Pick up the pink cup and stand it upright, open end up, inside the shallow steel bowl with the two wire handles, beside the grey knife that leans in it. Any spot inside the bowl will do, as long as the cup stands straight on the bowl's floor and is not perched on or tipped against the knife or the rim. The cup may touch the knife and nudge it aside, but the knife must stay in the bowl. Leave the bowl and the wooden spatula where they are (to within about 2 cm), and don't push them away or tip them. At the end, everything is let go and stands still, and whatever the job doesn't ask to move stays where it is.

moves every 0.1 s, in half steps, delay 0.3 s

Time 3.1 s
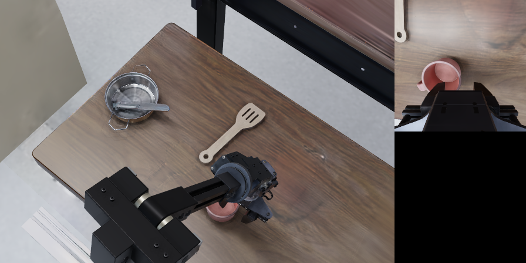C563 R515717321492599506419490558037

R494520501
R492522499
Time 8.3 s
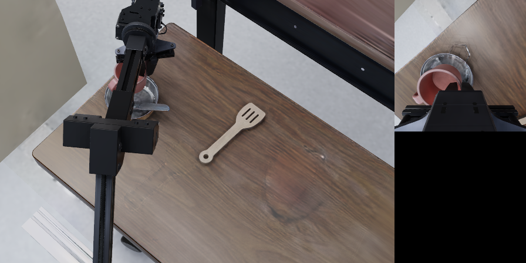C563 R475712384489599497403489477007

R507488503
R507484503
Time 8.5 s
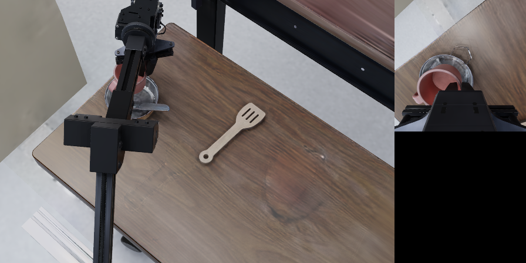C563 R475713385489599496404489473007

R507484503
R507484503
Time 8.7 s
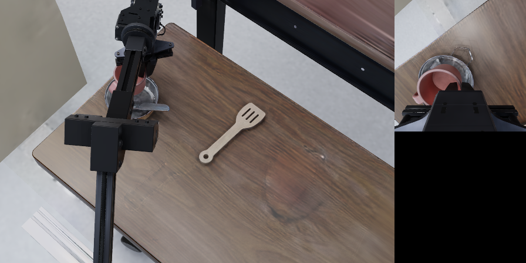C563 R475714385489599496405488472007

R507484505
R505486503
R504494501
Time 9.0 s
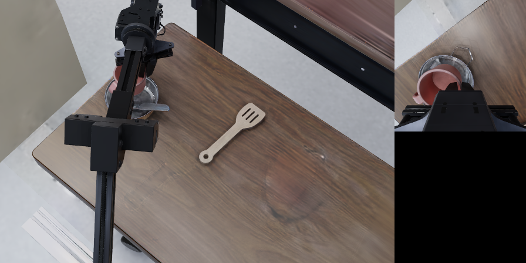C563 R475713385489599496405488472007

R504496499
hold
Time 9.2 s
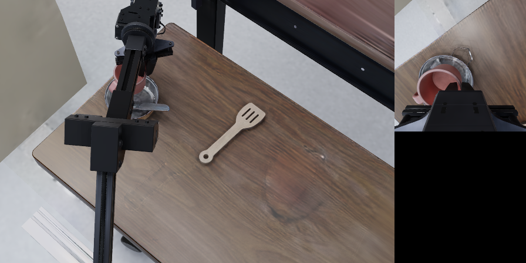C563 R475713385489599496405489472007

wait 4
R500504500500502500494
R500510500502506500494
R500512500502506500494
R500512500500506500494
R500514500502510500494
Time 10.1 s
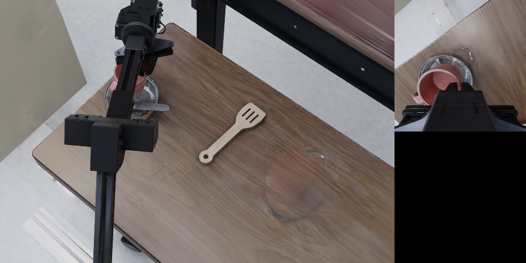C563 R475713385489599496405489471007

R500514500502508500494
R502514498500508498494
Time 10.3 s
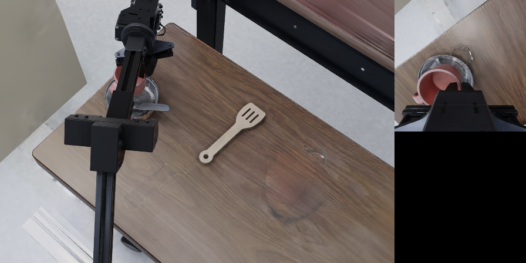C563 R475714385489599496405489472007

R500514498502510498494
R500512498502506500494
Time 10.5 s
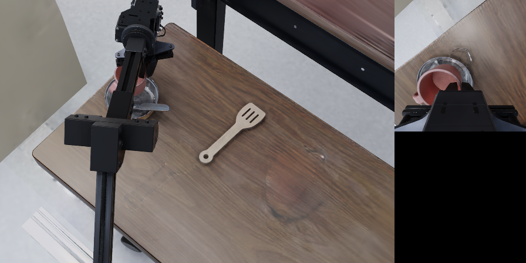C563 R475715385490599497404489474007

R498512498
R500512500
